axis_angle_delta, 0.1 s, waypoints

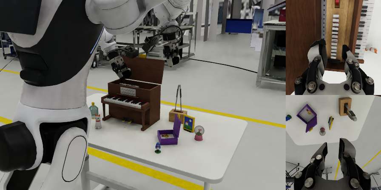R 447 -206 318, 13 -9 -99, 99 6 13, 26. L 451 58 218, 9 -49 -87, -99 -8 -6, 34. Camera -658 -730 565, 81 50 -31, 52 -85 0

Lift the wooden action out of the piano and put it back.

right position: 0.0 0.0 0.1; rotation: 0.40 -0.43 -0.81 1.1; gripper: 3.2
left position: 0.2 -2.7 -2.9; rotation: 0.41 0.25 -0.88 2.9; gripper: 3.3
